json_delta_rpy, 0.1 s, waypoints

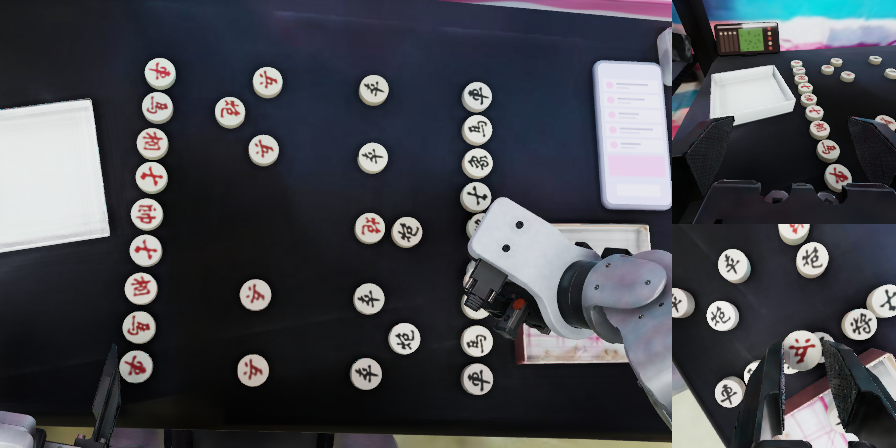R 235 -184 44, 19 41 -89, 87 -50 -5, 25. L 164 147 92, 95 -12 -29, -13 -99 -1, 82. Camera 142 9 701, 20 -10 -97, 4 -99 11

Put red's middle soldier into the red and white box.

{"right": {"position": {"x": -4.1, "y": -78.5, "z": 12.2}, "rotation": {"roll": 2.0, "pitch": -3.1, "yaw": -5.2}, "grip": 0.15}, "left": {"position": {"x": -0.1, "y": 0.1, "z": 0.0}}}
